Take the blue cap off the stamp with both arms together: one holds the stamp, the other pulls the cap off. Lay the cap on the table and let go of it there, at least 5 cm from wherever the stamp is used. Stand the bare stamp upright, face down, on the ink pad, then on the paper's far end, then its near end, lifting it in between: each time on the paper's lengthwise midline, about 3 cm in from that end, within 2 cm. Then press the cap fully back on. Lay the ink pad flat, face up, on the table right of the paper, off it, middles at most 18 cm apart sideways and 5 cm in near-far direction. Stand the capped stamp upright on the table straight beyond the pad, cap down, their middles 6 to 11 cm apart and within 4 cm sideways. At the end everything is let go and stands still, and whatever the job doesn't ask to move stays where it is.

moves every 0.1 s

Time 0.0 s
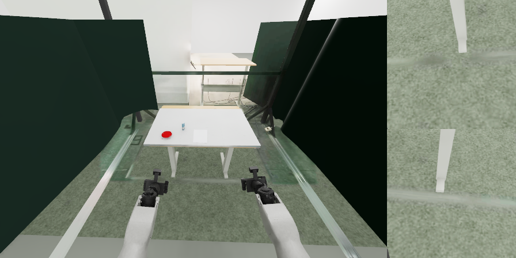C539 R588690368506561579599486503089e582658216 L445693364493563578599515497089e453658213 E500538

R500493500e500493500 L500493500e500493500 B500500502
R499488499e500486499 L499484501e499486501
R499482499e500480499 L499478502e499480501
R498479499e499478499 L499476502e499478501
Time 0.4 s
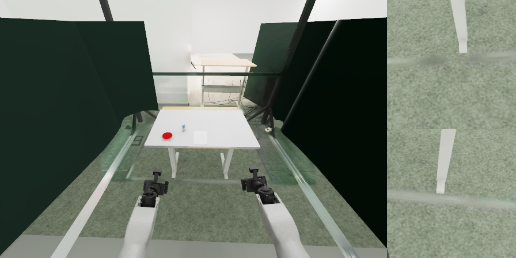C538 R587689367506561579599486503089e581658215 L444692363493563577599515497089e452658212 E500538

R498479499e499478499 L499476501e500478501
R499479499e500478499 L500475501e500478501
R499479499e500478499 L500476501e499478501
R499479499e500478499 L499476501e499478501
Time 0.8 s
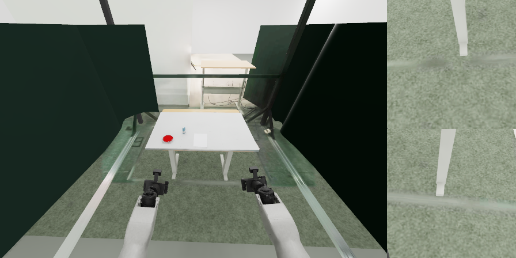C538 R586685364507561579599486502089e578654212 L443688362494563578599515496089e449654211 E500538

R499479499e500478499 L499476501e500478501
R499479499e500478499 L500476501e500478501
R499479499e499478499 L500476501e499478501
R499478499e499478500 L499476501e499478501
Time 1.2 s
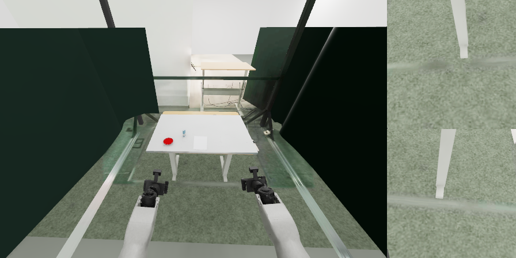C538 R587687362507561579599486502089e580656210 L444690358493563577599515496089e451656207 E500538

R499478500e500478500 L499476501e500478501
R499478500e500477500 L499476501e500477501
R499479500e499477500 L500476501e499477501
R500479499e500478500 L500476501e499478501
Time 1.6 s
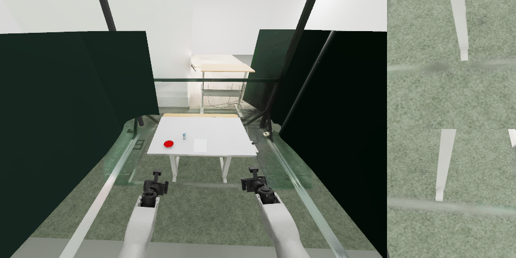C538 R588685366506561579599486503089e582654214 L445688362493563577599515497089e453654211 E500538

R500479499e500478499 L499476502e500478501
R499479499e499478500 L499477501e500478501
R499479500e499478500 L499476501e499478501
R500479500e500478500 L500476501e499478501
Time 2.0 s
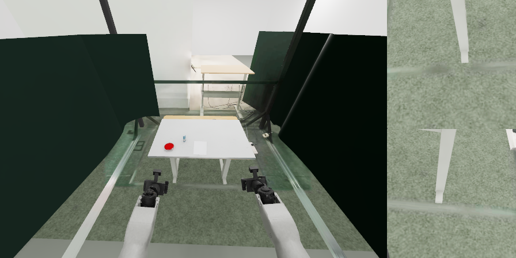C537 R589685365507561579599486503089e582654214 L446688362493563577599515497089e453654211 E500538

R500479500e500478500 L500476501e500478501
R500479499e500478499 L499476501e500478501
R499479499e500478499 L499476501e500478501
R499479499e499478500 L500476501e499478501
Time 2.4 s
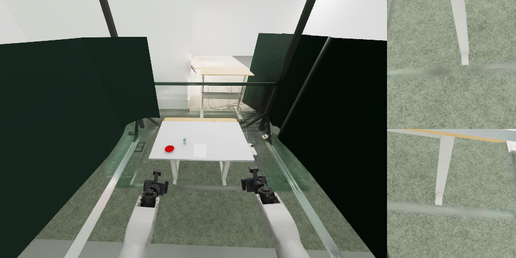C538 R587686363507561579599486503089e580655211 L444690360493563577599515497089e451655209 E500538

R500479500e500478500 L500477501e499477501
R500479500e500477500 L499476501e499477501
R500479499e500478500 L499476501e500478501
R500478499e500478499 L500476501e500478501
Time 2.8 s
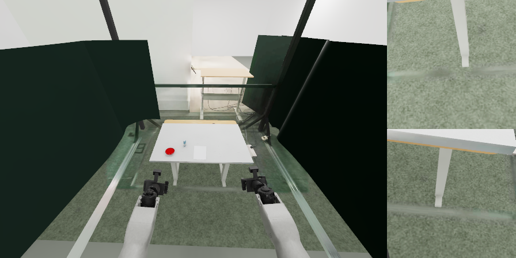C538 R586686364506561579599486503089e580655213 L443689360493563577599515497089e451655209 E500538

R500479499e500478500 L500477501e500478501
R499479500e500478500 L499476501e499478501
R499479500e499478500 L499477501e499478501
R500478500e500478500 L499477501e499478501
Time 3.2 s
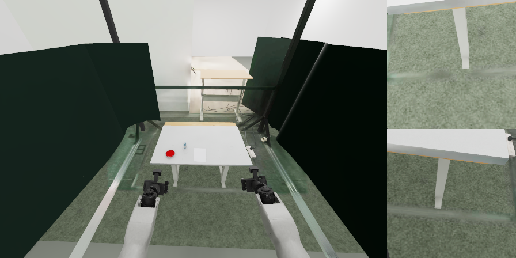C538 R588686366506561579599486503089e582656214 L445690361493563577599515497089e453656210 E500538

R500478500e500478500 L499476501e500477501
R499479499e499478499 L500476501e500477501
R500479499e500478499 L500476501e500478501
R500479500e500478500 L499476501e499478501
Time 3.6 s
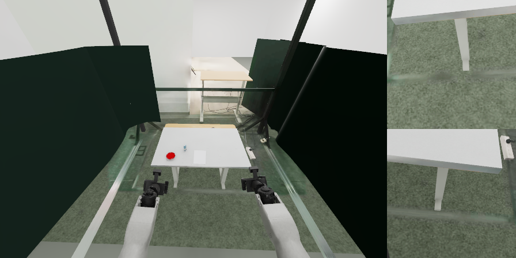C537 R585684363506561579599486504089e580653211 L442687358492563577599515498089e451653207 E500538

R500478500e500478500 L499477501e499478501
R500478500e500478500 L499476501e500477501
R499479500e499478500 L499476501e500477501
R500478500e500478500 L500476501e499478501
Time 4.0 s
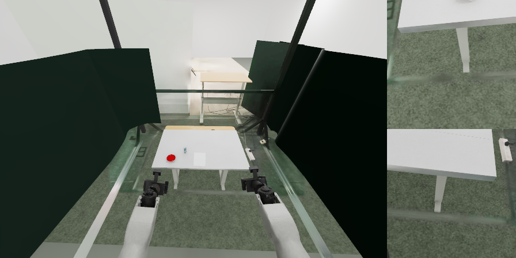C537 R587683365509561579599486500089e576653213 L444687365495563578599515494089e448653214 E500538

R500478499e500478499 L500477501e499478501
R499479499e499478499 L499477501e499478501
R500479500e500478500 L499476501e500478501
R499478500e500478500 L499476501e500478501
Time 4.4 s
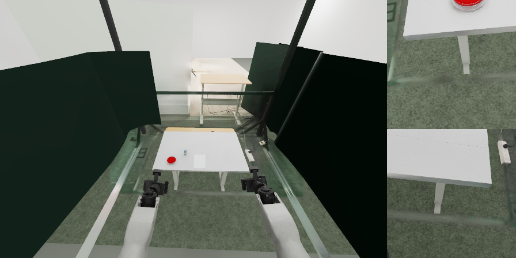C537 R588685368504561579599486505089e585654216 L445689361491563577599515499089e456654210 E500538

R499478500e499478500 L500477501e500477501
R500478500e500477500 L500476501e499477501
R500483500e500482500 L499481501e499482501
R500490499e500490499 L499488501e500490501
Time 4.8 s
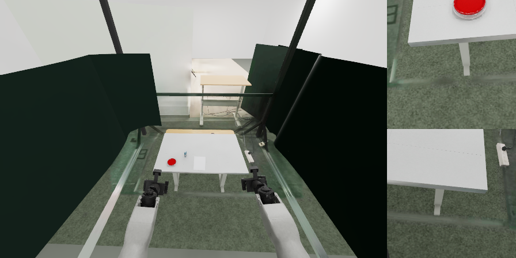C538 R584686366507561579599486502089e576656214 L441690363493563578599515496089e447656212 E500538

R500497499e500495499 L500494501e500495501
Re499497500 L500496501e500496501
Re499497500 L499497501e499497501
Re500497500 L500497501e499497501
L499496501
L500497501
L500498501
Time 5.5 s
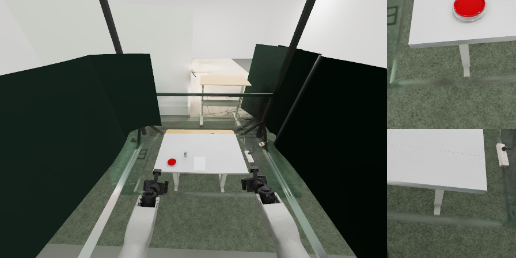C538 R584686365507561579599486502089e576656214 L441689363493562578599515496089e447656212 E500538

L500498501
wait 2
B505501500
B510501500
B515502500
B518503500
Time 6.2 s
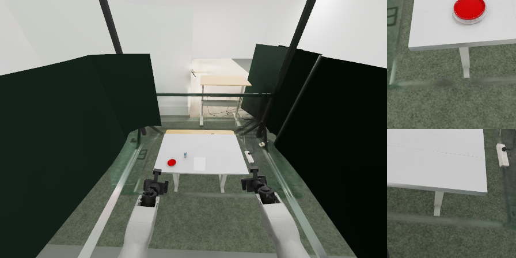C538 R589685366506561579599486503089e583655214 L446688362493562578599515497089e454655211 E500538

B519503500
B520503500
B520503500
B520503500
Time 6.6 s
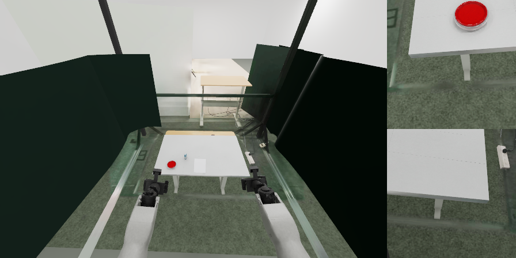C537 R588684365508561579599486501089e579653213 L445687364494562578599515495089e450653213 E500538

B520504500
B519504500
B519504500
B519503500
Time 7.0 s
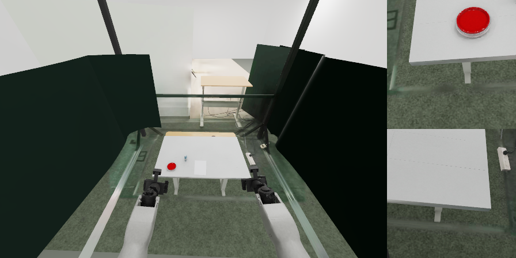C538 R586687362507561579599486502089e579656211 L443690360493562578599515496089e450656209 E500538

B519503500
B520503500
B520504500
B520504500
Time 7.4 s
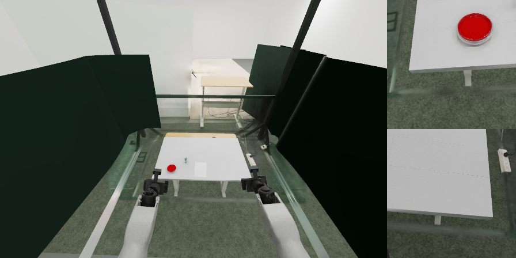C538 R587685365507561579599486502089e580655214 L444688363493562578599515496089e451655212 E500538

B520504500
B519503500
B519503500
B519503500
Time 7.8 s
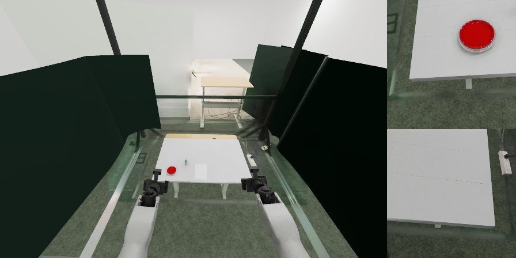C538 R586686363507561579599486502089e579656211 L444689360493562578599515496089e450656209 E500538

B519504500
B520504500
B520504500
B520503500
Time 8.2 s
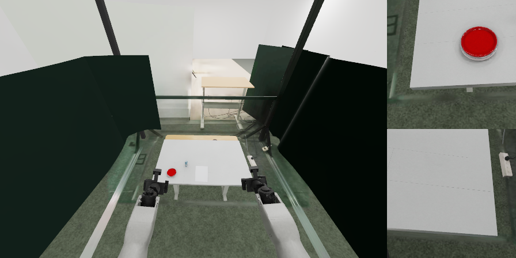C538 R586687365506561579599486503089e580657213 L443690361493562578599515497089e451657210 E500538

B520503500
B519503500
B519503500
B519504500
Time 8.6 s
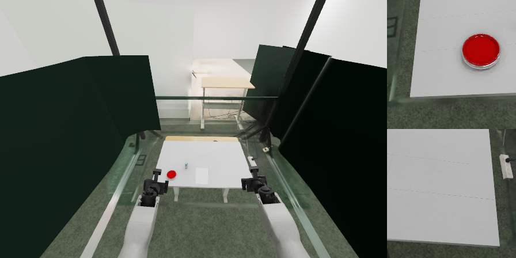C538 R587685364507561579599486502089e579655213 L444688362494562578599515496089e451655211 E500538

B519504500
B520504500
B520504500
B520503500
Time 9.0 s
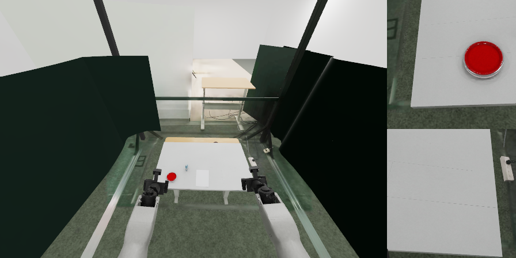C538 R588690364507561579599486502089e581660212 L445693361493562578599515496089e452660210 E500538

B520503500
B519503500
B519503500
B519504500
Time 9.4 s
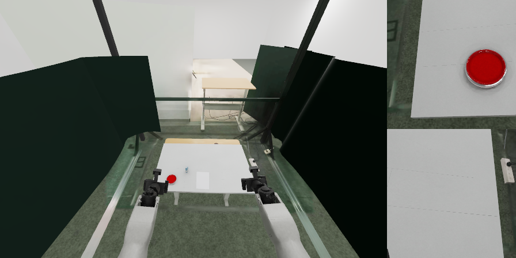C538 R590688362506561579599486503089e583658210 L447691359493562578599515497089e455658207 E500538

B519504500
B520504500
B520504500
B520503500
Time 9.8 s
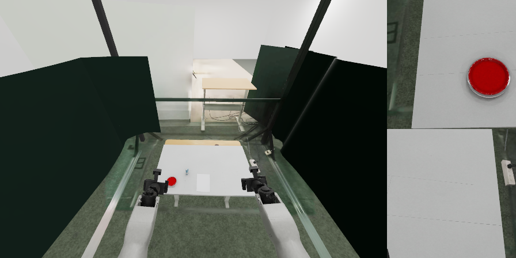C538 R590688362506561579599486503089e583657211 L447691359493562578599515497089e455657208 E500538

B520503500
B519503500
B519503500
B519504500
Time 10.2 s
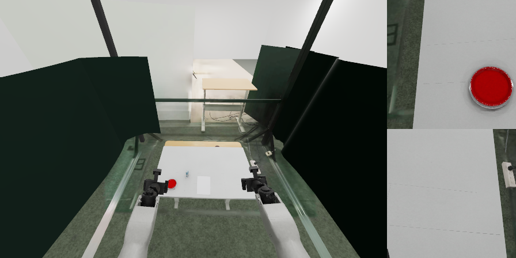C538 R587687360507561579599486502089e579656209 L444690359494562578599515496089e450657207 E500538

B520504500
B520504500
B520503500
B520503500
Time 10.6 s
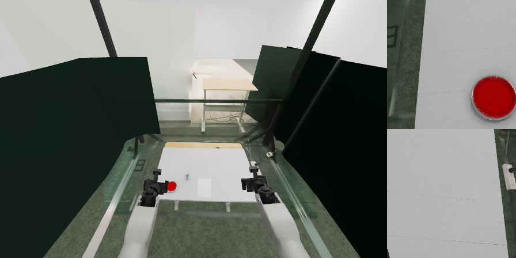C539 R589690362507561579599486502089e581660210 L446693360494562578599515496089e452660209 E500538

B519503500
B519504500
B519504500
B519504500
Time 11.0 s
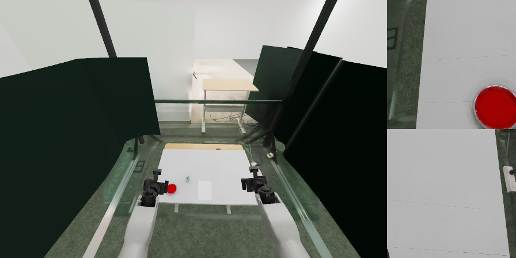C538 R588687367506561579599486504089e583656215 L445690362492562578599515498089e454656211 E500538

B520503500
B520503500
B520503500
B520503500
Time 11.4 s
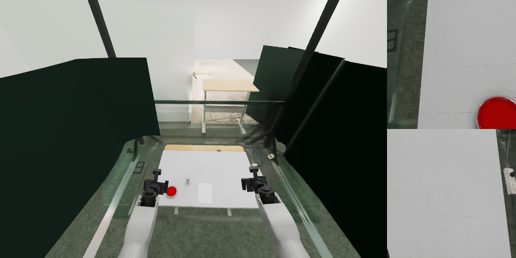C538 R585688367507561579599486502089e578658216 L443691365494562578599515496089e449658214 E500538

B519504500
B519504500
B519504500
B519503500
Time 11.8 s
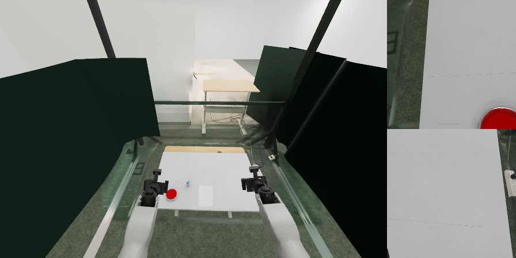C538 R586687360507561579599486503089e579656208 L443690357493562578599515497089e450656206 E500538

B520503500
B520503500
B520504500
B520504500
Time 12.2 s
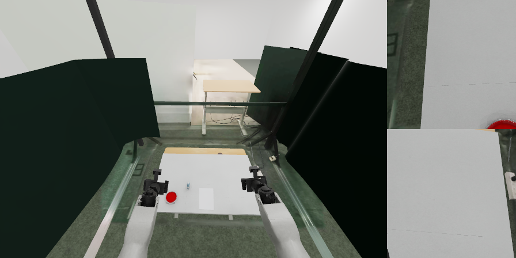C538 R587684365506561579599486504089e581653213 L444687361492562578599515498089e452653210 E500538

B519504500
B519503500
B519503500
B519503500
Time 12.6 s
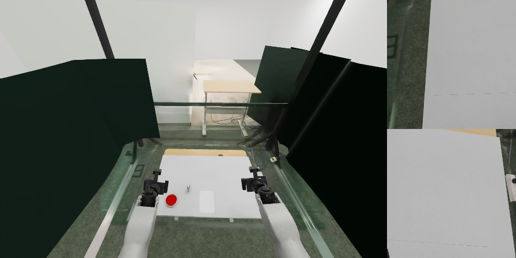C538 R588687364507561579599486503089e581656213 L445690362493562578599515497089e452656210 E500538

B520504500
B520504500
B520504500
B520503500
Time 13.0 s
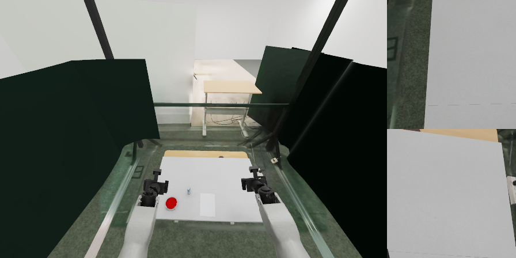C538 R585686362507561579599486502089e578656210 L442689359493562578599515496089e449656208 E500538

B520503500
B519503500
B519504500
B519504500
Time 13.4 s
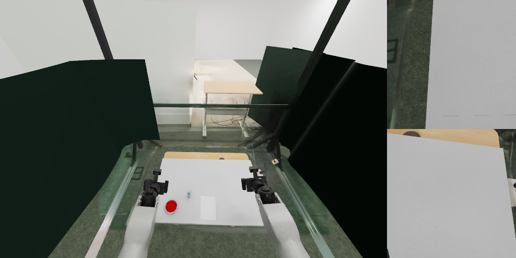C537 R587685361507561579599486502089e580655209 L444688358493562578599515496089e451655207 E500538

B519504500
B520503500
B520503500
B520503500
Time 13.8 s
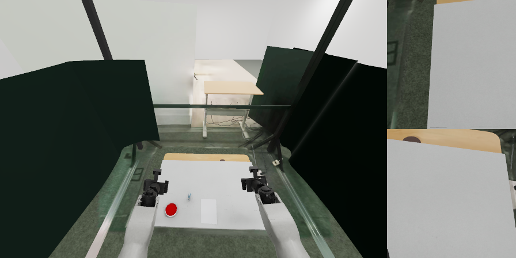C538 R587685370507561579599486502089e579654218 L444688368494562578599515496089e450654216 E500538

B520503501
B519504500
B514503500
B509503500
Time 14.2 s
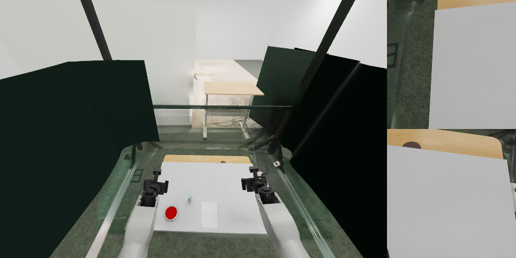C538 R586686366506561579599486503089e580656214 L444689363493562578599515497089e452656211 E500538

B505502500
hold
hold
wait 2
R494504493498501506500 L512506495497507500500
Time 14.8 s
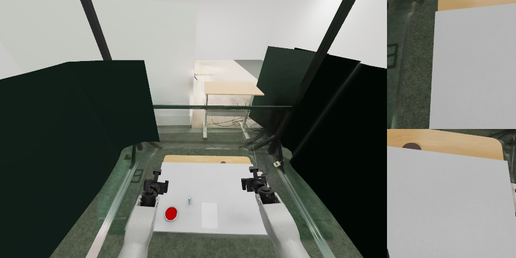C538 R586687366505561579599487503089e580656214 L445690362494563578599515496089e451656211 E500538

R488509485495502512500 L525513490495514500500
R488508486496502511500 L520511491495512500500
R485510485496502511500 L515512490495511501500
R485510483495502514500 L522514489494514501500
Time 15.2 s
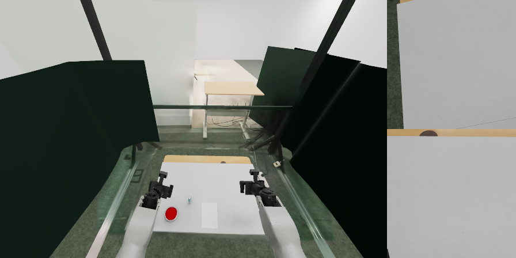C538 R582690361497566575600504501089e575657212 L455695359509568573596513476089e444655211 E500538

R489507486496502510500 L520512491495512500500
R488508485495502510500 L515510493496511501500
R485509483495502514500 L520512492495513501500
R489507487496502511500e497498492 L519510493496512501500
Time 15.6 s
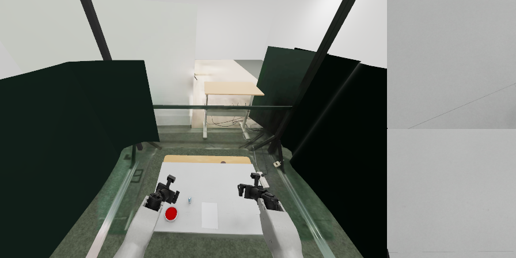C538 R577694355487570571598520497089e570657209 L466700354522573565590510458089e436653212 E500538

R488509485495502510500e500498491 L516510493496511501500
R488510483495502512500 L521512491495514500500
R492507487496502509500 L518509493496512500500
R488509486496501510500 L514508496497510501500
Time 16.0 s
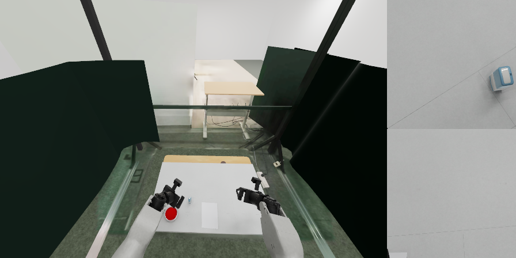C538 R573697349479572567594534493089e568656206 L474706350532577555582506443089e431652215 E500538

R486507486496501512500e502498491 L517509496496511501500
R489507487496502511500e506498491 L520509494496512500500
R498506490497501504500 L508503499499507500500
R498505492498501503500 L505502500499505501500
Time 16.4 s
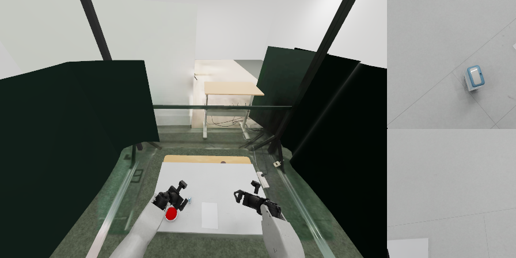C538 R570699346472571564589544490089e569656203 L481709348539579547574503433089e428651220 E500538

R495504493498501505500e509498495 L506504498498506501500
R494504493497501506500e513498494 L510504497498506500500
R498505492498500503500 L507503499499505500500
R500503494498500502500 L505502499499504500500
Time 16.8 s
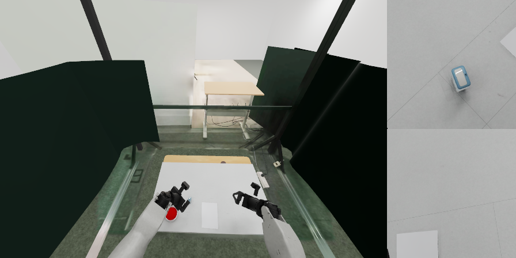C538 R567701343467571563586550489089e572656202 L485711347542581541569501428089e426650222 E500538

R497502495498501503500 L504502499499504500500
R497502496499501503500e516498495 L505502499499504500500
R496502495499501503500e522497494 L506502498499504501500
R501503494499499502500 L504501499499503501500
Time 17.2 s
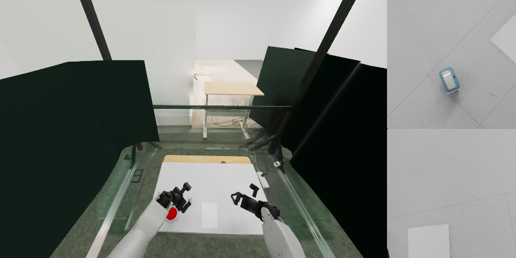C538 R565701342464570562583554487089e575656200 L487713346543582538566500425089e426650224 E500538

R506503497
hold
hold
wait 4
L502503502500492500490
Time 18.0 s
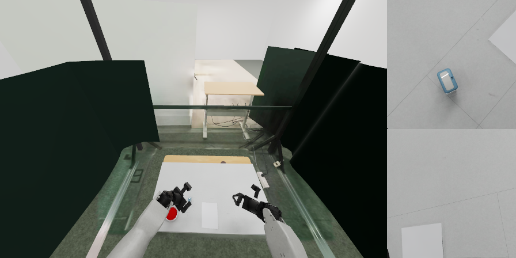C538 R567702341464570561583554487089e577656200 L486713346542582538566501425087e427650224 E500538

L505508504500485500490
L512512500500482498483
L520515493498483497488
L517516495498483498484
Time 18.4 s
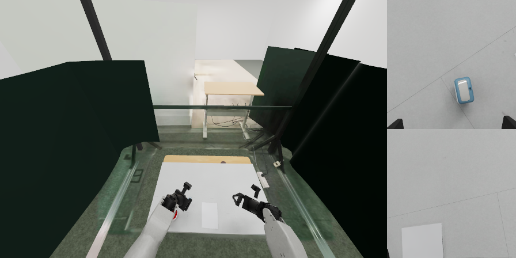C538 R567702341464570561583554487089e577656200 L487717348531582548583502444064e440654219 E500538

L514514500499484498490
L513513504499489498486
L512513504499494498491
L507510505500496499500
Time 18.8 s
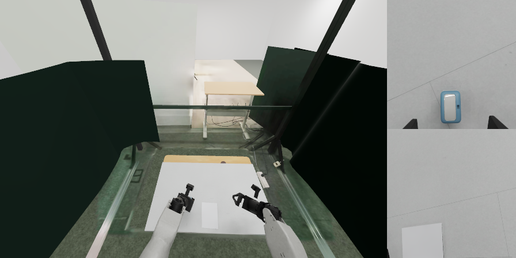C538 R566702341464570561583554487089e577656200 L491723349525582551590500455047e453656218 E500538

L503507507501497500493
L504505507500499500493
L504504506
L504503506
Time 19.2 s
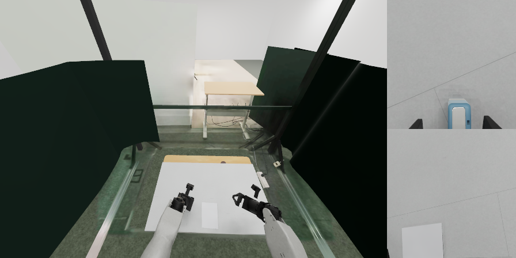C538 R566702341464570561583554487089e577656200 L491726352524582551590500457041e455656220 E500538

L504503505
L504504504
L503502503
L503500502
